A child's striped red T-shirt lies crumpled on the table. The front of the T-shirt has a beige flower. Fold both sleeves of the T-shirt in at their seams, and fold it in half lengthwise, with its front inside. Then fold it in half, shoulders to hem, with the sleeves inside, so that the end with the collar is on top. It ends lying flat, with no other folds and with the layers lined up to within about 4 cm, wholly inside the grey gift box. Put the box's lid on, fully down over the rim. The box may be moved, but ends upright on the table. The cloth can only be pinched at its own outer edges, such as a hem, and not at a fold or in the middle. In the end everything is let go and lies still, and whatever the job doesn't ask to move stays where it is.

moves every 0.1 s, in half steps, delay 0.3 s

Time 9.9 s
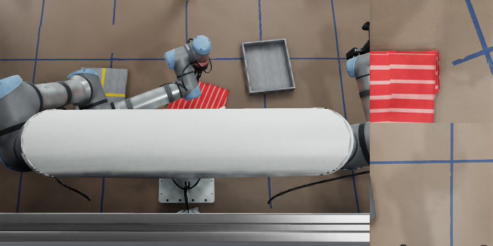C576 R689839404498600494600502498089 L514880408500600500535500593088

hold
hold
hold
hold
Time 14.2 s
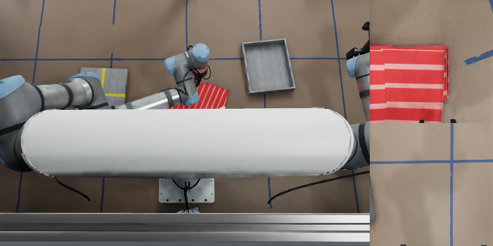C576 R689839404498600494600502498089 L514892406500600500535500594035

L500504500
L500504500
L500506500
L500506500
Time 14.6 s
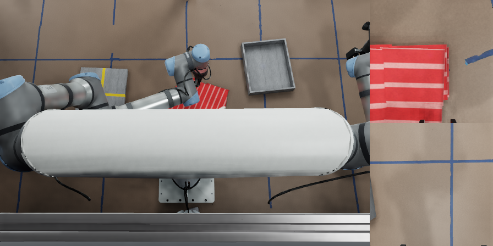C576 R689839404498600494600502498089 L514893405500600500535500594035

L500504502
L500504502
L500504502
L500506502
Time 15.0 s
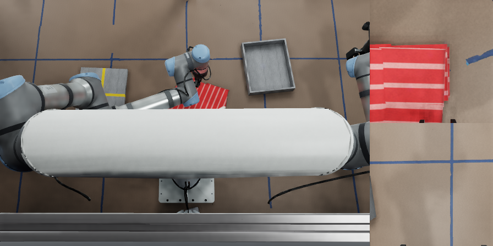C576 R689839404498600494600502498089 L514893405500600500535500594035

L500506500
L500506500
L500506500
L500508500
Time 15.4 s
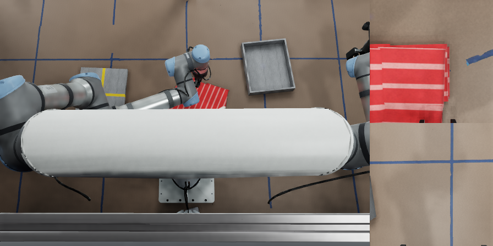C576 R689839404498600494600502498089 L514894405500600500535500594035

L500508502
L500508502
L500508502
L500506500
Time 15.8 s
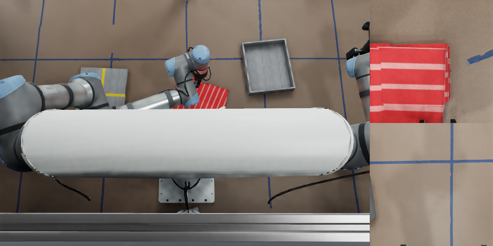C576 R689839404498600494600502498089 L514895405500600500535500594035

L500506500
L500506500
L500506500
L500508502
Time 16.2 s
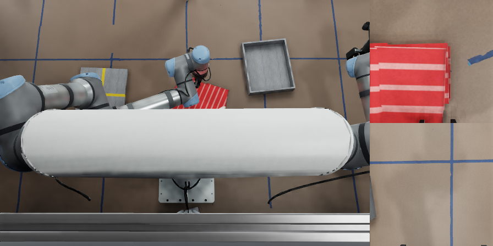C576 R689839404498600494600502498089 L514896405500600500535500594035

L500508502
L500508502
L500506502
L500506500
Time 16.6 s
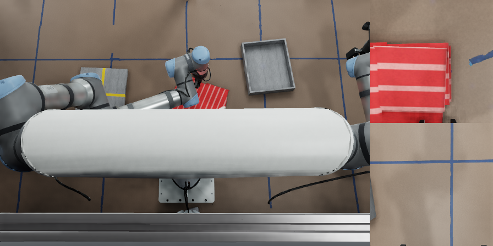C576 R689839404498600494600502498089 L514897405500600500535500594035

L500500500
hold
L498498500
L498496500
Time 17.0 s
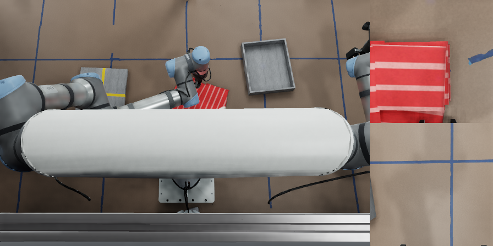C576 R689839404498600494600502498089 L515898406501600500535500593035

L498494500
L498494500
L498492500
L500490500
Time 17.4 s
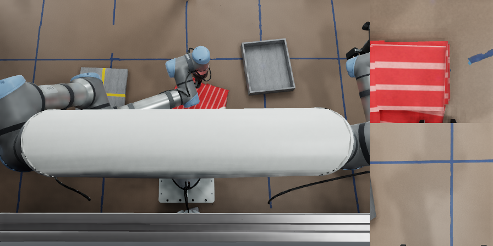C576 R689839404498600494600502498089 L515898406500600500535500594035

L500490500500500500464
L498492502500500500464
L498494502500500500464
L496496502
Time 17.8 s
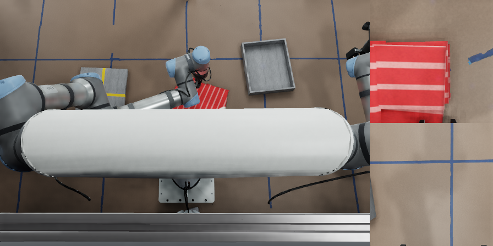C576 R689839404498600494600502498089 L515897405500600500535500594035

L496498502500500500478
L496498502500500500488
L496500502500500500488
L496500502500500500488
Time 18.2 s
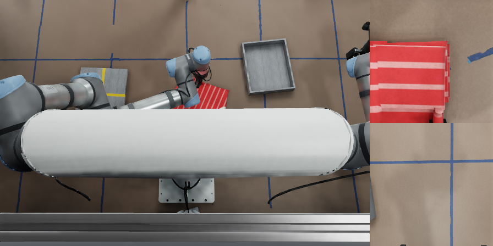C576 R689839404498600494600502498089 L515896405500600500535500593012

hold
hold
hold
hold
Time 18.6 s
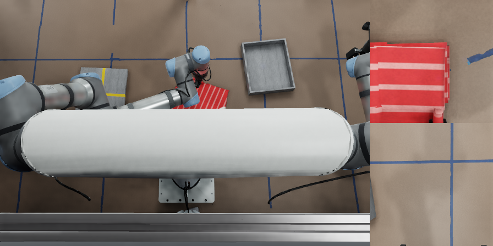C576 R689839404498600494600502498089 L515896405500600500536500593012

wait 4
L504488500
L506474500
L512440497500504500490
L516408497500506500490
L532386496500514500490
L546372496500522500490
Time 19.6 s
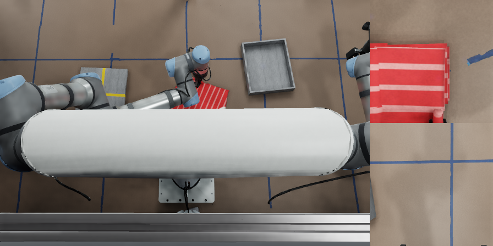C576 R689839404498600494600502498089 L515895405500600500536500593012

L568374497500534500490
L584378496500544500490
L596386495500554500490
L602392493500558500490
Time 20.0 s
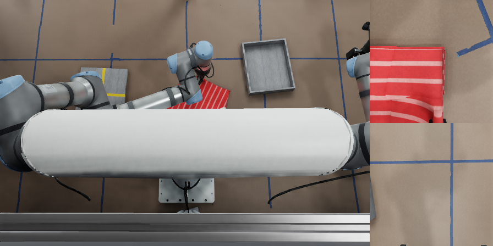C576 R689839404498600494600502498089 L518884405500600500540500592012

L594408489500560500490
L585422482500562500490
L575436474500562500490
L568446468500564500490
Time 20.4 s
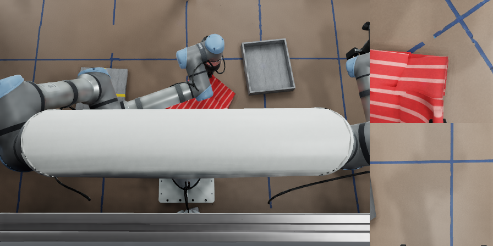C576 R689839404498600494600502498089 L528870405500600500558500581012

L562452467500564500490
L560456465500564500490
L546456460500564500490
L532456454500562500490
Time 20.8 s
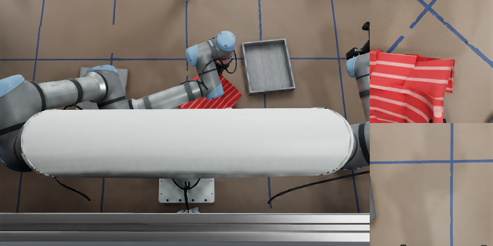C576 R689839404498600494600502498089 L538861402500600500577500564011

L509454447500562500490
L493452440500562500490
L477450437500562500490
L463456436500562500490
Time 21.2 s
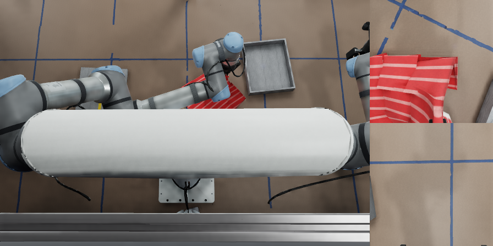C576 R689839404498600494600502498089 L543856398500600500591500541011

L457462446500550500490
L456468458500538500490
L454474470500526500490
L455476478500518500490
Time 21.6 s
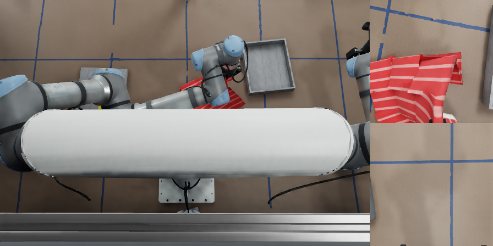C576 R689839404498600494600502498089 L541850390500600500599500513011

L457480482500514500490
L455482488500510500490
L454482492500506500490
L452482496
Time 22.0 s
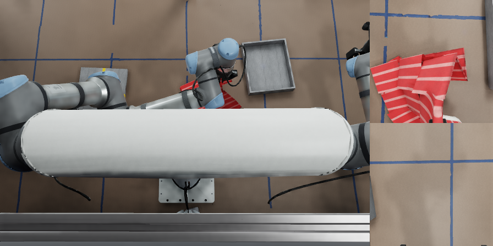C576 R689839404498600494600502498089 L536847387500600500600500503011

L452482498
L452484500
L452484500
L458486500
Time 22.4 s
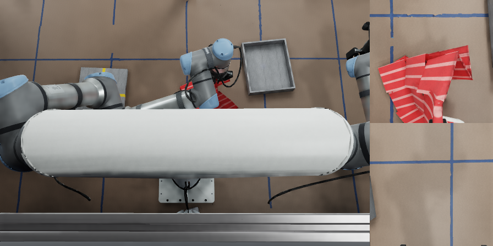C576 R689839404498600494600502498089 L531845385500600500600500500011

L460486500
L462488500
L464488500
L466490502
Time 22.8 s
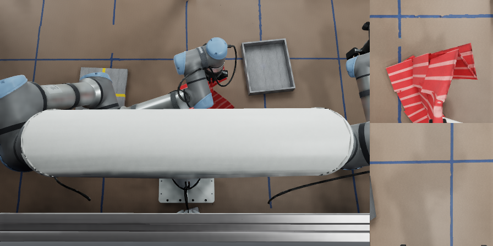C576 R689839404498600494600502498089 L525843385500600500600500500011

L468490502
L472490501
L474492501
L476492501
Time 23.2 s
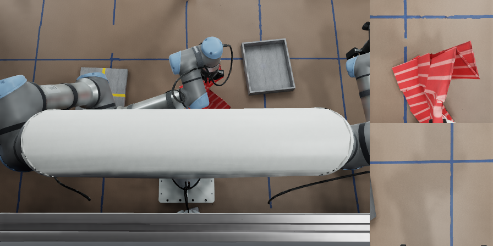C576 R689839404498600494600502498089 L521841385500600500600500500011

L478494501
L480494501
L482494501
L484494499
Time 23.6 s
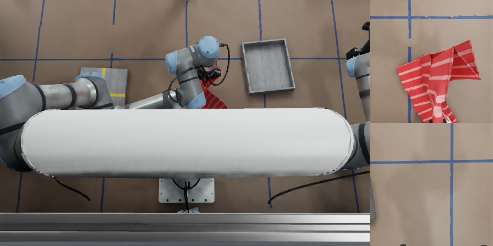C576 R689839404498600494600502498089 L518840385500600500600500500011

L486496499
L488496501
L488496501
L490496501
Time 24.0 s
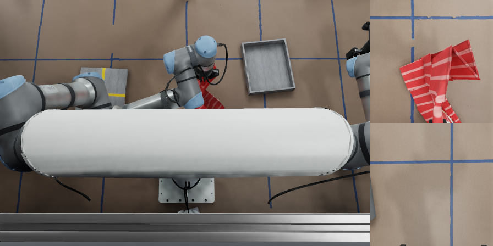C576 R689839404498600494600502498089 L516840385500600500600500500011

L490496501
L490496501
L490496501
L490496501
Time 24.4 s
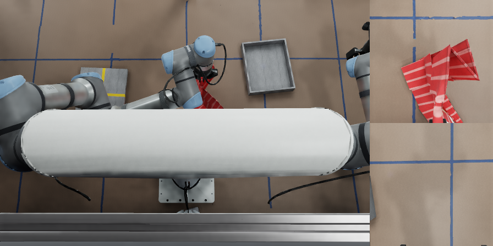C576 R689839404498600494600502498089 L515839385500600500600500500011

L490498501
L490498501
L490498501
L490496501
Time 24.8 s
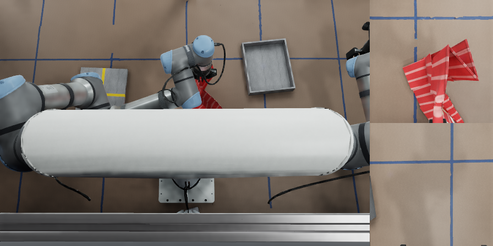C576 R689839404498600494600502498089 L514839385500600500600500500011

L490496501
L492496500
L494498500
hold
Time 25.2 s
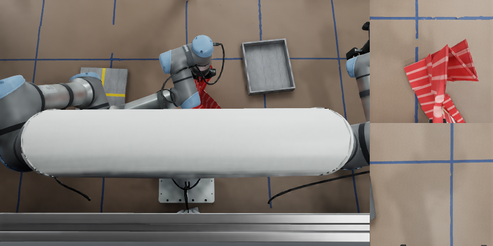C576 R689839404498600494600502498089 L513839385500600500600500500011

hold
hold
hold
hold
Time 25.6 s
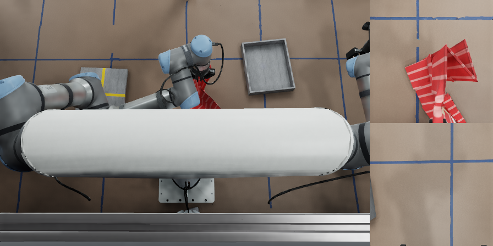C576 R689839404498600494600502498089 L512838385500600500600500500011

hold
hold
hold
hold
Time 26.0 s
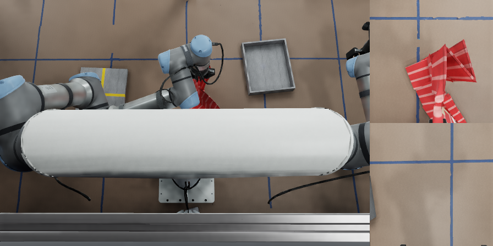C576 R689839404498600494600502498089 L512838385500600500600500500011

hold
L510504501
L534512508500502500490
L571524514500504500490
L613536522500506500490
L651548524500510500490
L678556525500510500490
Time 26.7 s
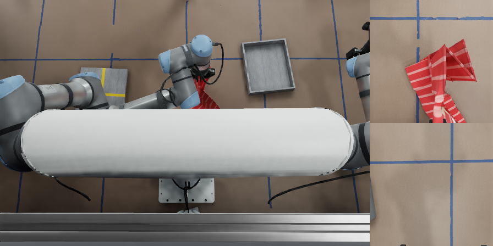C576 R689839404498600494600502498089 L514839386500600500600500500011

L691558522500512500490
L693558516500512500490
L683552509500512500490
L664544502500512500490
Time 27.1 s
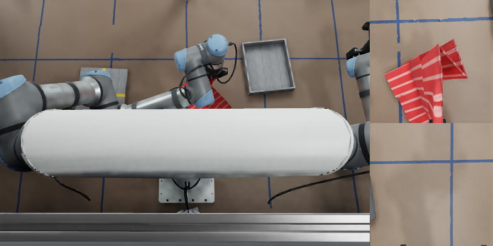C576 R689839404498600494600502498089 L529844389500600500600500497011

L636534497500510500490
L602524495500508500490
L566514495
L540508494
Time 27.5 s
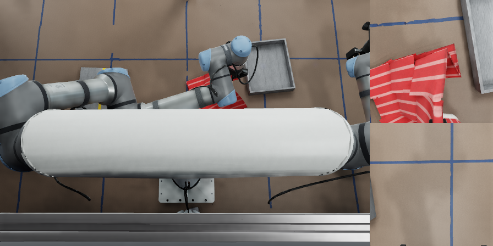C576 R689839404498600494600502498089 L551851391500600500600500492011

L522504495
L512500495
L508500498
L506498498
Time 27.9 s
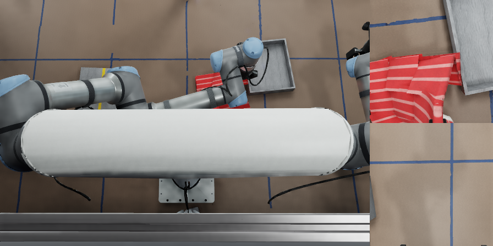C576 R689839404498600494600502498089 L560853391499600500599500489011

L504498498
hold
hold
hold
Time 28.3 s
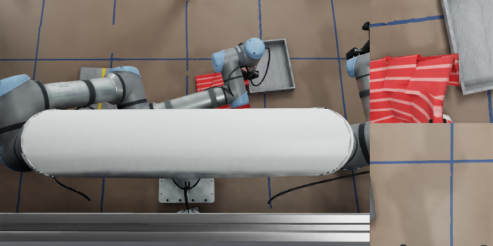C576 R689839404498600494600502498089 L561854390500600500599500489011

hold
hold
hold
L484492501500498500490
